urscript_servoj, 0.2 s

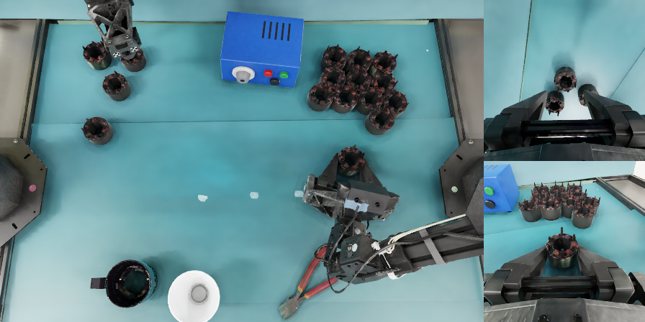R joints 24 34 33 130 -87 -19, 59 -201 19, 93 -22 -30, -22 -97 0, 44. L joints 49 10 20 0 59 30, 284 222 81, 2 -2 -100, -94 -33 -2, 63. Camera -129 3 677, 28 0 -96, 0 -100 0
servoj([0.4118, 0.5993, 0.5675, 2.2655, -1.5168, -0.3280]) # right
rq_move(80) # right
servoj([0.8596, 0.1665, 0.3465, -0.0016, 1.0283, 0.5202]) # left
rq_move(5) # left

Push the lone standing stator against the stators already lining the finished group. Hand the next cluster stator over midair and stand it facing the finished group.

servoj([0.4068, 0.6080, 0.5677, 2.2655, -1.5145, -0.3242]) # right
rq_move(174) # right
servoj([0.8627, 0.1897, 0.3469, -0.0022, 1.0265, 0.5154]) # left
rq_move(2) # left
